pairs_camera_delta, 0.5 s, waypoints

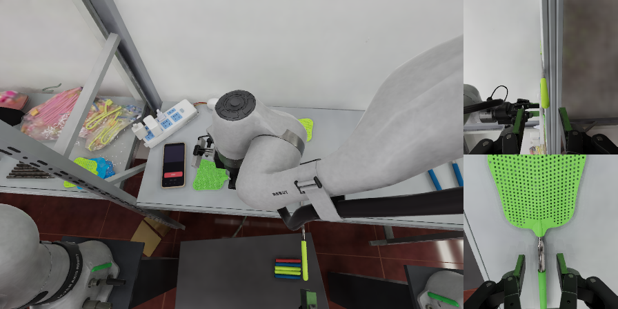R 16 66 662, 3 44 90, 14 -89 43, 45. L 194 358 542, 7 -90 43, 2 43 90, 46. Camera 659, -3 -43 -90

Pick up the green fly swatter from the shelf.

R: position x=+3 y=+9 z=+17 rotation rx=+0.6 ry=+0.1 rz=+0.0 grip=+1 | L: rotation rx=-0.3 ry=+0.6 rz=+0.5 grip=-1
